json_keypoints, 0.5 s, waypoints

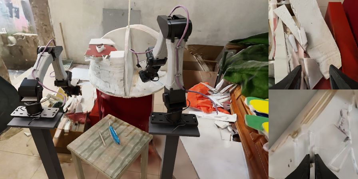R 363 -172 612, 54 32 -78, 58 -81 7, 6. L 523 333 395, 66 -8 -74, -10 -99 2, 39. Camera -647 -187 1158, 85 6 -52, 7 -100 0
{"right": {"points": [297.5, -209.4, 705.3, 355.2, -160.9, 611.0, 370.2, -182.1, 612.9]}, "left": {"points": [443.7, 342.9, 483.7, 520.3, 303.6, 395.0, 526.4, 362.4, 394.0]}}

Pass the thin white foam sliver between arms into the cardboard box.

{"right": {"points": [221.6, -232.2, 738.6, 262.5, -155.0, 655.7, 279.2, -166.0, 656.1]}, "left": {"points": [334.3, 327.7, 620.6, 387.4, 248.4, 541.8, 423.7, 296.5, 540.9]}}
